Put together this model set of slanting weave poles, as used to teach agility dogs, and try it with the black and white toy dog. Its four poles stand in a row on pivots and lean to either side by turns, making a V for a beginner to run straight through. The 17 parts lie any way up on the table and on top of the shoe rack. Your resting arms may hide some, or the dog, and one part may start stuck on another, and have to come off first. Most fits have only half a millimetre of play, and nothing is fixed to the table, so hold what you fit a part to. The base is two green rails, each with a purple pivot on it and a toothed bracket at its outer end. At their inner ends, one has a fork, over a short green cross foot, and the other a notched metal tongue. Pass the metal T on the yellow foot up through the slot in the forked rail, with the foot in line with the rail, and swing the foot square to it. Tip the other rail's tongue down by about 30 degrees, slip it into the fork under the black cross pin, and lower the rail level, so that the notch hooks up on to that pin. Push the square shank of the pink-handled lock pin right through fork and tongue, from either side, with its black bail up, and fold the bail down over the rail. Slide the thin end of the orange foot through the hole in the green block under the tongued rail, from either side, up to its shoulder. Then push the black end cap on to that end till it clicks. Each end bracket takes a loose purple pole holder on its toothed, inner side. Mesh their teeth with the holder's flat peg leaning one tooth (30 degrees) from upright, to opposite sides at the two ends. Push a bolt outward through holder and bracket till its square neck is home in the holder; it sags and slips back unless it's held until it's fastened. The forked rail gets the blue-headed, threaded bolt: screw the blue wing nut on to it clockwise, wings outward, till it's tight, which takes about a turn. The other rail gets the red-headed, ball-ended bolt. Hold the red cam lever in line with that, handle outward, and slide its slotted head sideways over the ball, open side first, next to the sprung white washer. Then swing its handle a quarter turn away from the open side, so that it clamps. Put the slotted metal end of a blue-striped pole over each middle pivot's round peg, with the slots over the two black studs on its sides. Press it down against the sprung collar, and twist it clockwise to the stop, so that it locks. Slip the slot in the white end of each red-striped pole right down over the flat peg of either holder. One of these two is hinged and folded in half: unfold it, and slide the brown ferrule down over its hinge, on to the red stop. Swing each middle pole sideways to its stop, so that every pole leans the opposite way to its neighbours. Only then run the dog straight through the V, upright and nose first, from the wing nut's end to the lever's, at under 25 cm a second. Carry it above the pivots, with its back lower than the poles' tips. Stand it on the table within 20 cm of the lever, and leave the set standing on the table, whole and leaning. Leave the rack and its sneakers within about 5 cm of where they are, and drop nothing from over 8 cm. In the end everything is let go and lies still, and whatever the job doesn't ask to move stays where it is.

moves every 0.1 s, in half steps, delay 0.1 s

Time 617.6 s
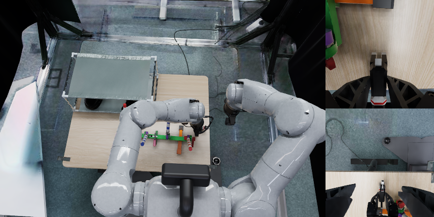C568 R572776349501600499493499400064e591652299 L549819347526596498508500600020e474706323

L498510499
L500506500
hold
hold
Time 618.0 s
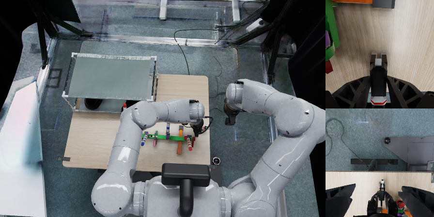C568 R572776349501600499493499400064e591652299 L549820347526596498508500600020e475707323

hold
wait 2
L498500499500500500516
L498500499500500500516
L498500499500500500512
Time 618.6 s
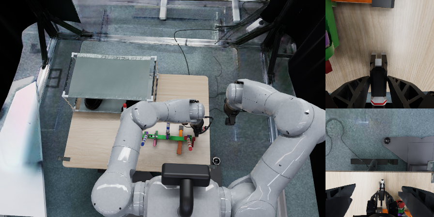C568 R572776349501600499493499400064e591652299 L549820347526596498508500600033e475707323

hold
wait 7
L496476500
L488450501
L488434503
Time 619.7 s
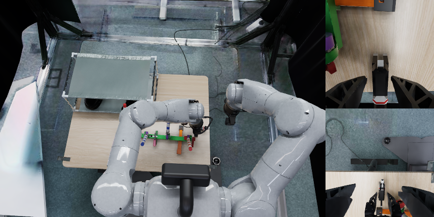C568 R572776349501600499493499400064e591652299 L547816347526597498508500600034e472704324

L490432502
L496426500
L502418501
L504446500
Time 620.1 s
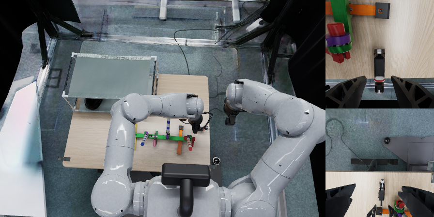C568 R572776349501600499493499400064e591652299 L545802347526597498508500600034e467695325

L504480500
hold
hold
hold
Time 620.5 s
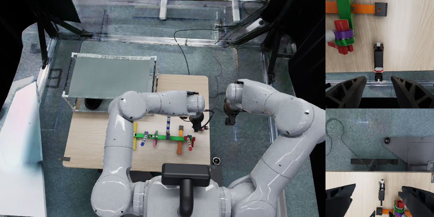C568 R572776349501600499493499400064e591652299 L546799347526596498508499600034e466692325

hold
hold
hold
hold
